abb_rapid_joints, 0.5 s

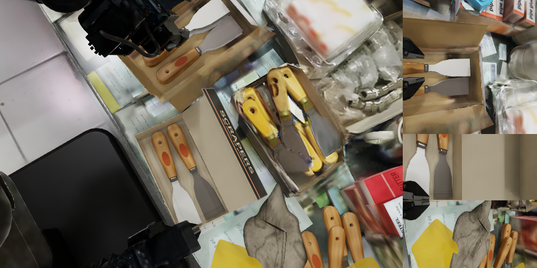R joints 43 -21 26 -130 -30 30 -46, 206 -135 54, 64 -6 -77, -10 -100 -1, 2. L joints -5 40 -33 -115 90 42 71, 377 197 92, 47 11 -88, 9 -99 -8, 28. Camera 239 -122 951, 9 14 -99, 85 -52 0
T_ROB_R: MoveAbsJ [43.1,-21.5,26.0,-130.1,-29.7,29.6,-46.0], vmax, fine, tool0;
T_ROB_R: g_MoveTo 1.6;
T_ROB_L: MoveAbsJ [-5.4,40.5,-33.4,-114.8,90.0,41.6,71.5], vmax, fine, tool0;
T_ROB_L: g_MoveTo 28.2;

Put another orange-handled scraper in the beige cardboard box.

T_ROB_R: g_MoveTo 0.0;
T_ROB_L: MoveAbsJ [-6.6,38.9,-35.0,-108.9,85.2,40.9,65.9], vmax, fine, tool0;
T_ROB_L: g_MoveTo 27.9;
